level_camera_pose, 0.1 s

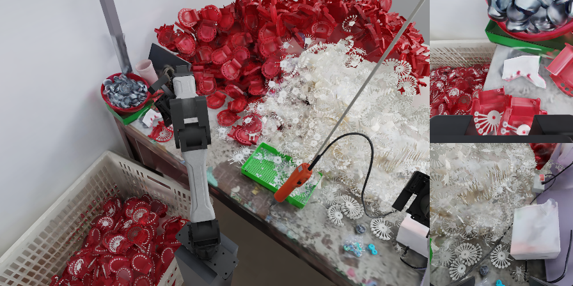R 497 643 297, 44 69 58, 80 0 -60, 74. L -179 799 742, -62 77 14, 39 15 91, 20. Camera 1302, 0 78 63, 100 0 0
R624661324544569558580500440074 L455700436438577514539515591020

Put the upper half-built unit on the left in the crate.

L455702434438577512541518589020
